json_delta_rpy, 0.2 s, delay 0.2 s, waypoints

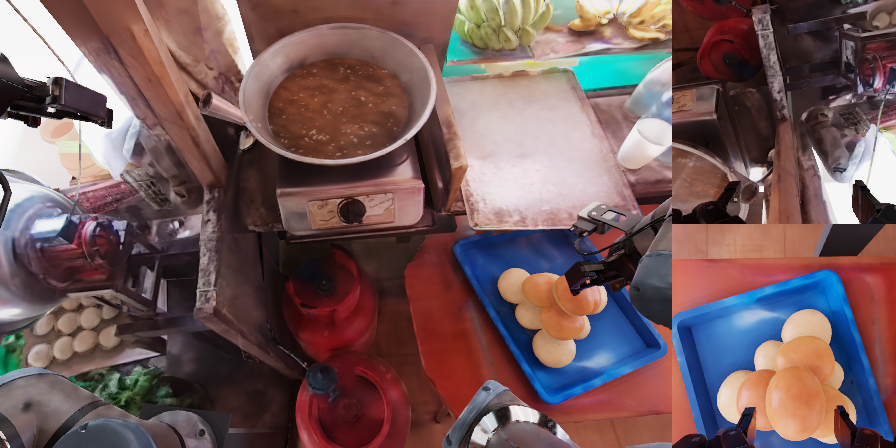R 343 -386 175, 0 0 -100, -17 99 0, 65. L 377 372 498, 46 1 -89, -3 100 0, 88. Camera 80 -1 842, 46 10 -88, 11 -99 -5

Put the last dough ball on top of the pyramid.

{"right": {"position": {"x": -0.2, "y": 0.8, "z": 64.8}, "rotation": {"roll": -0.1, "pitch": 0.1, "yaw": -0.7}, "grip": 1.00}}
